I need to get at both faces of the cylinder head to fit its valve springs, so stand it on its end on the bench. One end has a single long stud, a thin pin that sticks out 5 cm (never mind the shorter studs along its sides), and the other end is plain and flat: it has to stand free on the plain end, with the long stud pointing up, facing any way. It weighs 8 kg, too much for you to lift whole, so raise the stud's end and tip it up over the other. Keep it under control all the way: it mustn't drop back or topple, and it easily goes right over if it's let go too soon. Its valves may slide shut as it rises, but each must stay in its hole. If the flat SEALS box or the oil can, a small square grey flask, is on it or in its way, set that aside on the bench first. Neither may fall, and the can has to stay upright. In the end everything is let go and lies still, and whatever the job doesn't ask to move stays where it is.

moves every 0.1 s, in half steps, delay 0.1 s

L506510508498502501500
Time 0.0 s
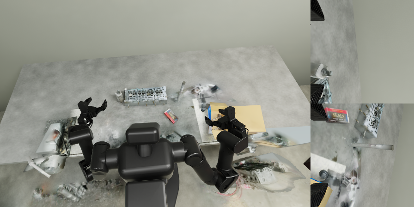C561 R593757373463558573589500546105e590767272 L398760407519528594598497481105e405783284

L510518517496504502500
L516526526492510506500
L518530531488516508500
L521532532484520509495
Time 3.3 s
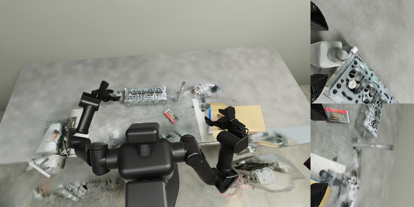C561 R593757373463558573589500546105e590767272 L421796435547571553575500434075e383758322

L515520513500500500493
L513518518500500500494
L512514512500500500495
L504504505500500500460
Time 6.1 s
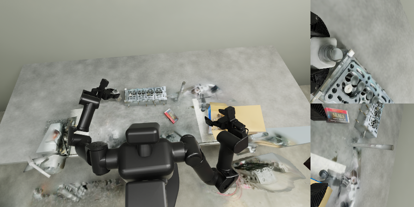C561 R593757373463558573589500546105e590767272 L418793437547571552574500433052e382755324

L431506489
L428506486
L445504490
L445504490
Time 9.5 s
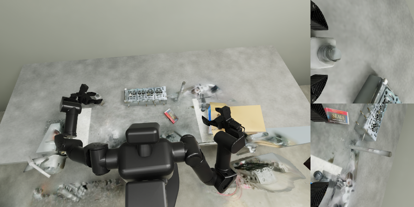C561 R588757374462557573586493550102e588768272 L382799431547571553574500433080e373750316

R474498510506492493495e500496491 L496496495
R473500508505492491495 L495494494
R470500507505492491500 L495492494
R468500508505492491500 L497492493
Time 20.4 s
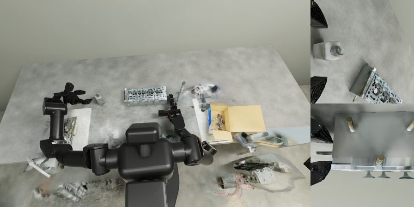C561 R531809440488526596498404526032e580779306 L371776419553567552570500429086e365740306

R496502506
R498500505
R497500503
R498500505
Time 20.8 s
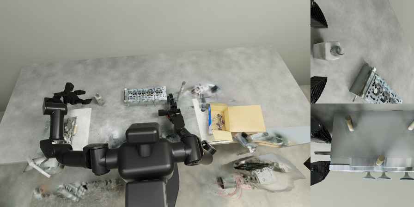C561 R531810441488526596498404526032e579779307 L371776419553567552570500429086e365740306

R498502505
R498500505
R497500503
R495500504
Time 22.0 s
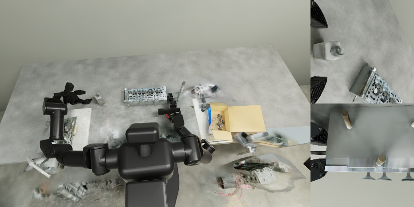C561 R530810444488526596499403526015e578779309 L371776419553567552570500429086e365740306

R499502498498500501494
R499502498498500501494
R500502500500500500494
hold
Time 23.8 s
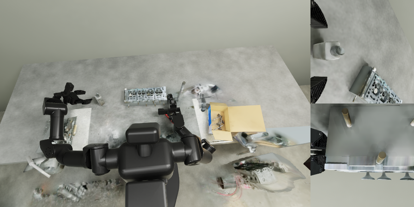C561 R530810443488528595497404528007e579779309 L371776419553567552570500429086e365740306

R493412519520500495494
R492402521520500495493
R491394524522498495493
R490384526524498494493
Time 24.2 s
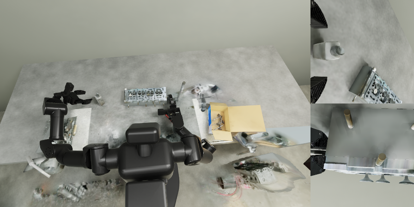C561 R530810441489532594493405531008e580778310 L371776419553567552570500429086e365740306

R488376527525498493493
R486368528528498494492
R485368529528498494492
R484366527527500492492
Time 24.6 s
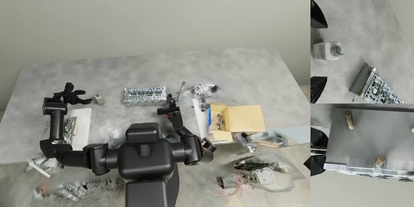C561 R529806441491532594488406531009e581778311 L371776419553567552570500429086e365740306

R483366525525498493492
R485376524527498497492
R483376525527498497492
R482372523526498495492
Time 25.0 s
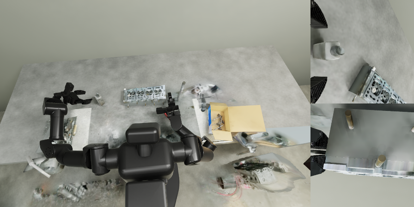C561 R528801441492532594483406531009e581777312 L371776419553567552570500429086e365740306

R482372523527498497492
R479370522527498497492
R479370521526498495492
R477368521528496494492
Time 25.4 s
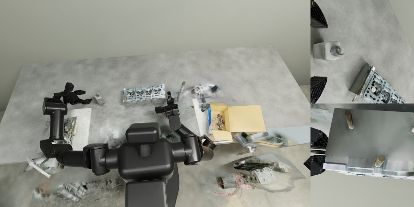C561 R527797441494533594478407531009e581777314 L371776419553567552570500429086e365740306

R476370520528496494492
R475370518526496495492
R475370518526496495492
R472370517526496495492
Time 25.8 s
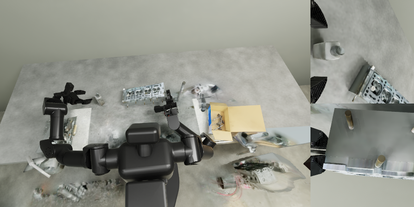C561 R526791442496532595473409530009e581776317 L371776419553567552570500429086e365740306

R472370515526496495492
R472372515526496495492
R475382513526496499492
R473382514526496499492
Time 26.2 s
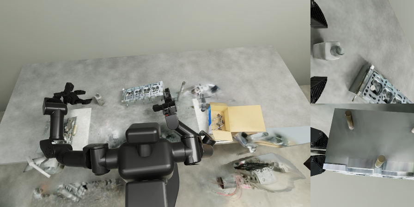C561 R523785442497532595467410529009e580775320 L371776419553567552570500429086e365740306

R473380512524498496492
R470376511526498495492
R472382511525496497492
R471384509523496498492
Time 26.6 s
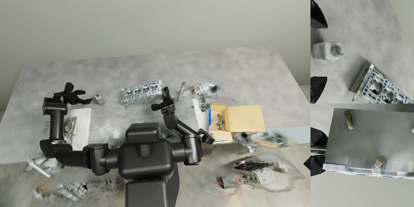C561 R521780442499531595462412528009e579775322 L371776419553567552570500429086e365740306

R469382510524496496492
R467380509524496496492
R468384508525496497492
R470388507523496498492
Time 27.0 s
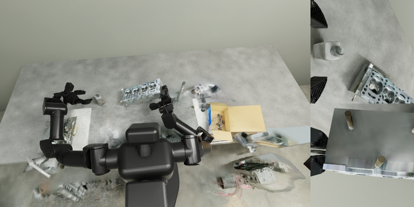C561 R518775442500530595457414527009e578774326 L371776419553567552570500429086e365740306

R468388506523496496492
R465388505523496496492
R465388505523496496492
R473400503522496499492
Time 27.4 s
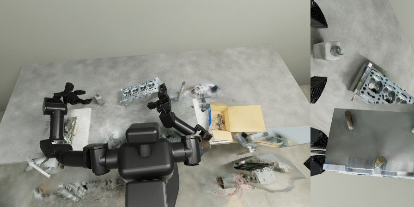C561 R515769442502530595451417527009e576774329 L371776419553567552570500429086e365740306

R473402503522496499492
R470400502521496497492
R464394503523496496492
R464396503521496497492
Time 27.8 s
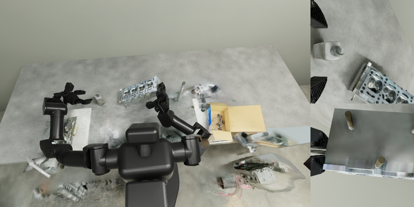C561 R512766441503529596448419526009e574773332 L371776419553567552570500429086e365740306

R470404502520494500492
R470406502520494500492
R467406500521496497492
R464402499521496497492
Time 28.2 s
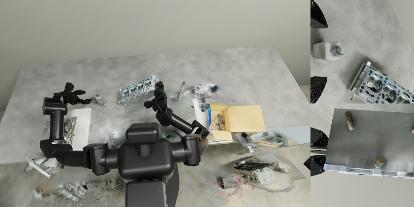C561 R508761441504528596443422525009e572772336 L371776419553567552570500429086e365740306

R463406501519496498492
R470412501519496498492
R467412500519496498492
R467416500516498497492
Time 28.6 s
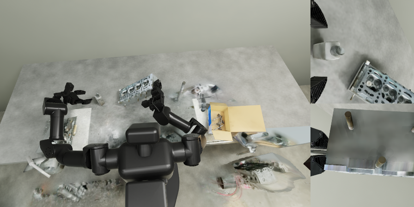C561 R505756441505527596439424524009e569771339 L371776419553567552570500429086e365740306

R465414500518496496492
R465416500518496496492
R467422500516496497492
R467422500516496497492
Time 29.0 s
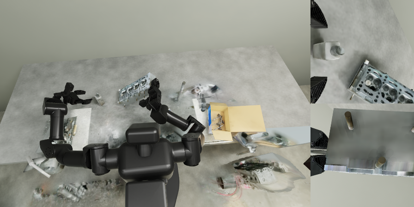C561 R500751440506525597434428523009e565770343 L371776419553567552570500429086e365740306

R465424500515496495492
R464424499515496495492
R463426497514496496492
R466430498514496498492
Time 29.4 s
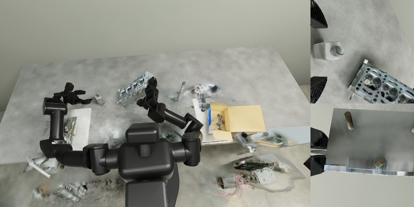C561 R496747440507524597430432522009e562768346 L371776419553567552570500429086e365740306

R464430499514496498492
R463432497514496496492
R461434496514496496492
R461434496514496496492
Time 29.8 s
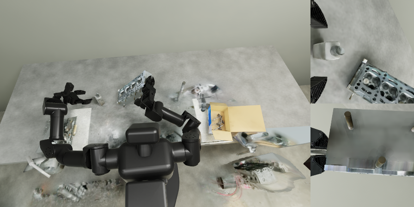C561 R491743440509523597426436522009e557766350 L371776419553567552570500429086e365740306

R463438497512496497493
R463442497512496497493
R463442495511496495493
R461444496511496495493
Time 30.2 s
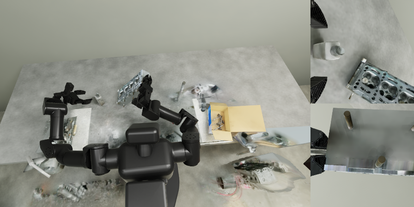C561 R486739439510521597423440521008e553764352 L371776419553567552570500429086e365740306

R458446495511496495493
R465450496510496498493
R465454496510496498493
R464454494509496496493
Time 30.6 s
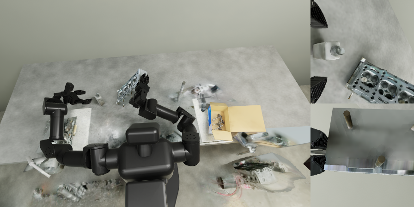C561 R482737439511520597420443521008e549762355 L371776419553567552570500429086e365740306

R460454494509496496493e477474521
R463458495509496496493e479474522
R469462494507494497493
R472464495507494497493
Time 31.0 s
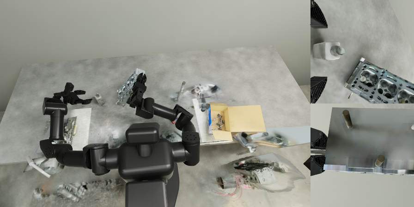C561 R477734439512518598417447520008e545758358 L371776419553567552570500429086e365740306

R471466493508496499493
R469466494508496499493
R469468494505496498493
R472470495505496498493
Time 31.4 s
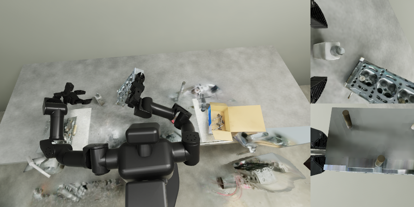C561 R475732439513517598416449520008e543757359 L371776419553567552570500429086e365740306

R473470494505496498493
R479474496506496499493
R480476496506496499493
R480476494506496499493
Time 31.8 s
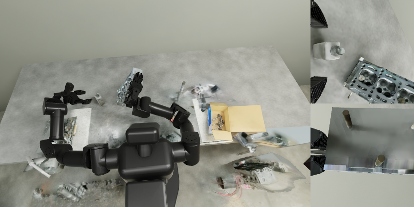C561 R472731438513517598415451520008e541756360 L371776419553567552570500429086e365740306

R478476495506496499493e492482512
R478476495504496500493e492480512
R478476495504496500493
R480478496504496500493
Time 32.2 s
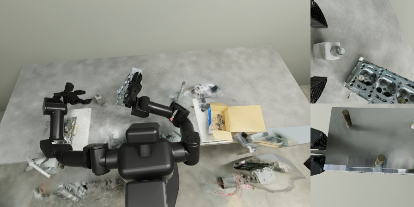C561 R471730438513517598414453520008e540754361 L371776419553567552570500429086e365740306

R480478496506496499493
R480480496506496499493
R480480496504496498493
R482480495504496500493
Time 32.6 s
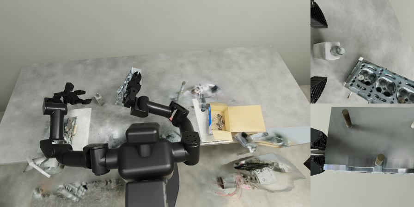C561 R469730438514516598414454520008e539753361 L371776419553567552570500429086e365740306

R485482496504496500493
R485482496504496500493
R482482495504496500493
R480482496504496500493
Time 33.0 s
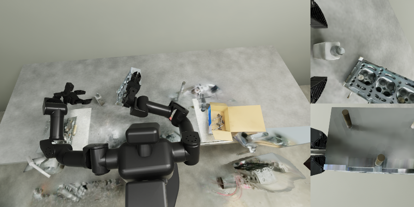C561 R469730438514516598413454520008e538752362 L371776419553567552570500429086e365740306

R480482496504496498493e496484511
R482482495504496498493e498482510
R483484497504496500493
R485484496504496500493
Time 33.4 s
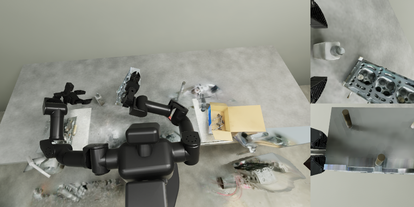C561 R467729438514516598413455519008e538751362 L371776419553567552570500429086e365740306

R487484495
R487486495
R488486497
R488486497
R487486495
R487486495
R488486497
R488486497
R487486495
R487486495
R488486497
R488486497
R487486495
R482486495
R476484495
R467482495505492496493
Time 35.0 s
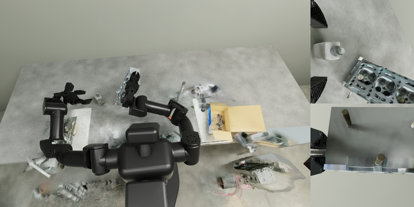C561 R466729438514515598413455519008e537750363 L371776419553567552570500429086e365740306

R462482493506490493494
R457482493507486492494
R455482494509484491493
R464486494506486495493
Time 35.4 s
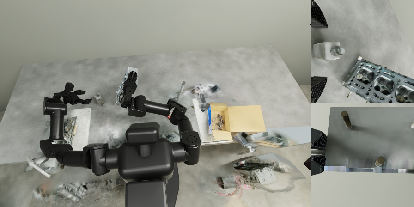C561 R462727438510512599410459514007e536749363 L371776419553567552570500429086e365740306

R468488492506488493494
R464490494507486490494
R464490492507486492494e505480511
R464492494506486493494e506478513
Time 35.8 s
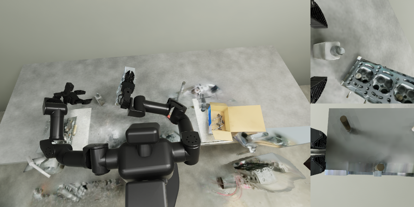C561 R456725437502507600407463505007e536747364 L371776419553567552570500429086e365740306

R463492495507484490494
R464494494505486491494
R469496494505488491494
R466496493505486491494
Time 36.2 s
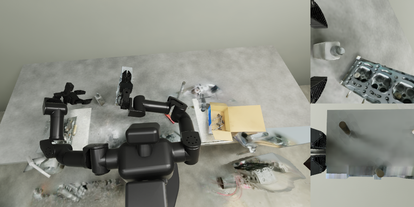C561 R451724437495504600405467497007e537744366 L371776419553567552570500429086e365740306

R466498493505486491494
R469498494505486491494
R466498493504486489494e505476511
R467498495502488490494e503472512
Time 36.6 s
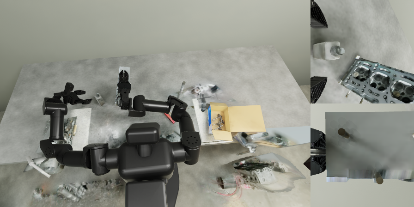C561 R444722436486502599404473487007e537742367 L371776419553567552570500429086e365740306

R467500495504486489494
R466500493505486491494
R472500495503488492494
R470502496502488490494
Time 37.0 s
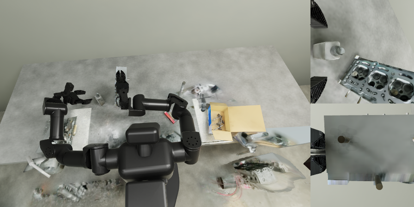C561 R439722435478500598405478479007e538738368 L371776419553567552570500429086e365740306

R467502495504486489494
R472502495505488491494e504474509
R473504494502488490494e504470509
R472504495504488489494
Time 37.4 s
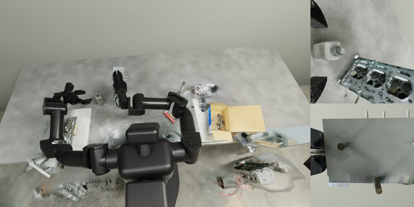C561 R433721435470500595406484470007e538735370 L371776419553567552570500429086e365740306

R472504497502488490494
R474504496502488490494
R477506497502490490494
R479506498503492492494
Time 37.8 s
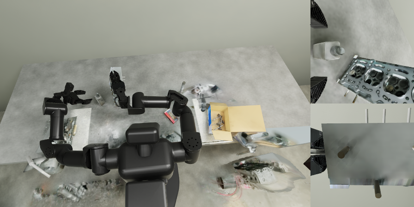C561 R427721434462500592408490462007e538732371 L371776419553567552570500429086e365740306

R487506499502494495494
R489506500500494496494e502480505
R487506501499494494494e501476506
R487506501501494493494
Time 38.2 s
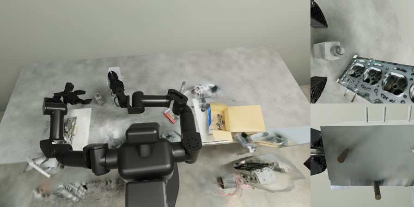C561 R424721433457500590410493457007e537729371 L371776419553567552570500429086e365740306

R490506502501496493494
R492506501501496493494
R492506501502496495494
R493506503502496495494
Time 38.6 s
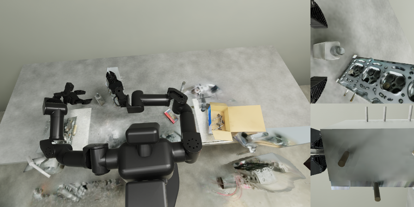C561 R421721433453501588412496453007e537727372 L371776419553567552570500429086e365740306

R493506503
R496506502500498496494
R497506503e503484503
R499506503500498496494e503484503
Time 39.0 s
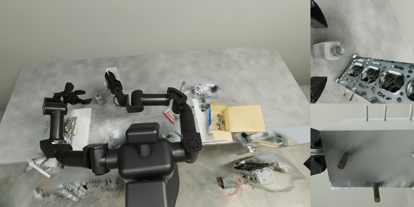C561 R419722433450502587413498451007e536726372 L371776419553567552570500429086e365740306

R499506503
R499506503500498496494
R499506503
R499506503
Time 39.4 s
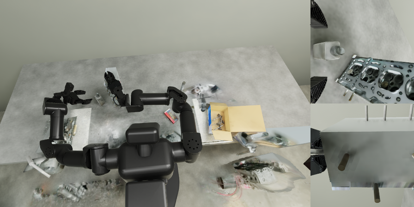C561 R418722432449503586414499449007e536724372 L371776419553567552570500429086e365740306

R499506503501498497494
R499506503
R501506502
R501506502501500497494
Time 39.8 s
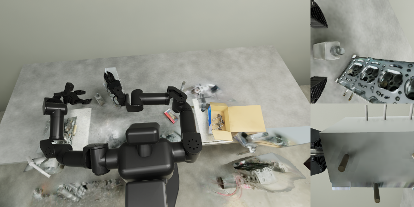C561 R417722432448503585415499448007e536724372 L371776419553567552570500429086e365740306

R498506501500498496494e501486502
R498506501e502484504
R501504502
R501506502
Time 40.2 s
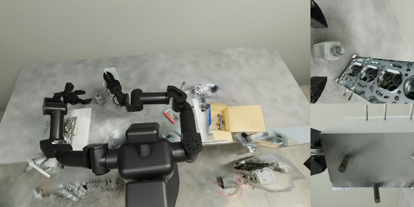C561 R416722432447503585415500447007e536722372 L371776419553567552570500429086e365740306

R498506501
R499506503
R501504502
R503504503
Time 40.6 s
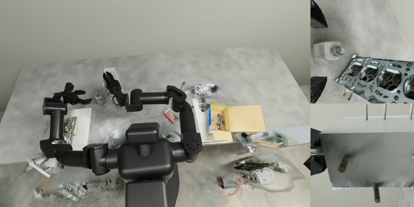C561 R415722432447503584415501447007e536722372 L371776419553567552570500429086e365740306

R503504503
R503504503
R503504503
R503504503
R503504503
R503504503
R503504501
R503504503
R503504503
R503504501
R503504503
R503504501501500497514
R501504502501500497508
R498500501499500498516
R492492497500498500510
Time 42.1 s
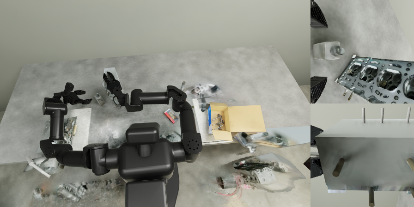C561 R416724433447504585415503447015e536722372 L371776419553567552570500429086e365740306

R491488495501498502519
R491490495501498502514
R491490495500498500522
R491488495500498500516
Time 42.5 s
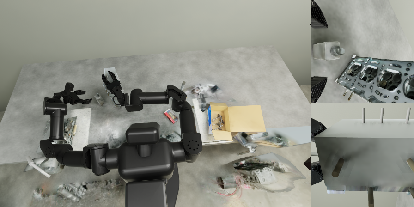C561 R416724433447505585415503447037e535721372 L371776419553567552570500429086e365740306

R490486493501498502525
R491492495501498502518
R498492490500498500512
R502488486500498500505e505486502
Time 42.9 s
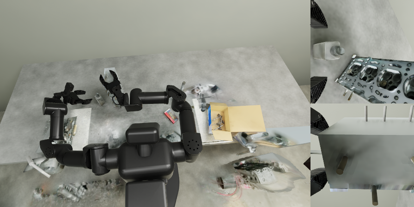C561 R415723432447505585415503447061e535720373 L371776419553567552570500429086e365740306

R508484479
R511484475
R511488471
R512486473
